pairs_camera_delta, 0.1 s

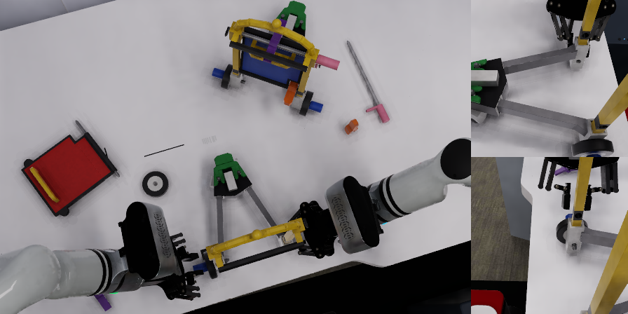R 92 133 947, -62 37 69, -29 -93 24, 17. L -69 169 910, 53 11 84, 31 90 -32, 23. Camera 978, 0 -26 -97

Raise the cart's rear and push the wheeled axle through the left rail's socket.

R: position x=+0 y=-1 z=+0 rotation rx=+0.2 ry=+0.0 rz=-0.1 grip=-17 | L: position x=-5 y=+1 z=-6 rotation rx=-0.2 ry=-0.1 rz=+0.1
